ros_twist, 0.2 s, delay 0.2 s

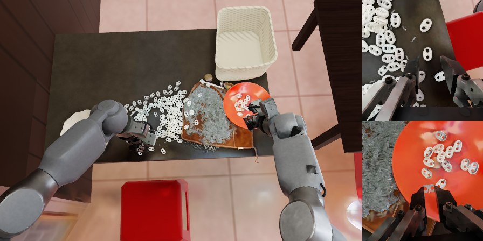R 687 -419 53, 41 19 -89, 42 -91 0, 16. L 593 -41 42, -9 -28 -96, -95 31 0, 30. Camera 322 -158 1187, 31 -1 -95, -4 -100 0

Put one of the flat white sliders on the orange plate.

right_twist: {linear: {x: 0.004, y: 0.005, z: -0.010}, angular: {x: 0.00, y: 0.00, z: 0.00}}
right_gripper: {position: 0.012}
left_twist: {linear: {x: -0.001, y: -0.001, z: -0.011}, angular: {x: 0.00, y: 0.00, z: 0.00}}
left_gripper: {position: 0.029}
